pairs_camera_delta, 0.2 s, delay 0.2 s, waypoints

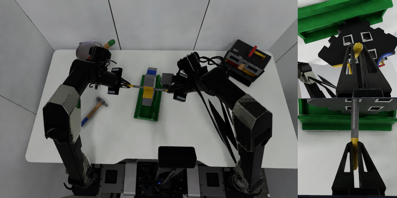R 86 -36 764, -51 13 85, 16 -96 25, 10. L -90 -59 785, 61 17 77, 15 -98 9, 10. Camera 824, -2 -39 -92

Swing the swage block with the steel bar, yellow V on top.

R: position x=-1 y=-16 z=-18 rotation rx=+2.0 ry=-1.6 rz=+0.4 grip=-10 | L: position x=+2 y=-15 z=-16 rotation rx=+2.8 ry=+1.0 rz=-0.3 grip=-10
